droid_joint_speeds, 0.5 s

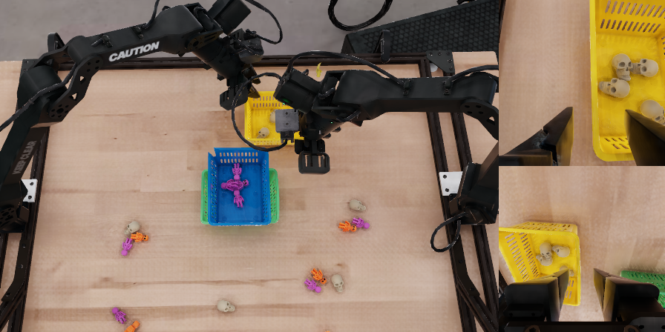R joints -23 98 63 -37 0 -24, 143 -122 83, 13 28 -95, -99 0 -14, 29. L joints 36 136 112 -39 25 27, 264 -38 80, -11 -58 -80, -99 0 14, 29. Camera -271 -28 1006, 36 0 -93, -2 -100 -1

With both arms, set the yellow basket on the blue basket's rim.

[-0.03, 0.00, -0.05, 0.05, -0.01, -0.03, 0.62, -0.01, 0.01, -0.01, 0.02, -0.01, -0.01, 0.63]
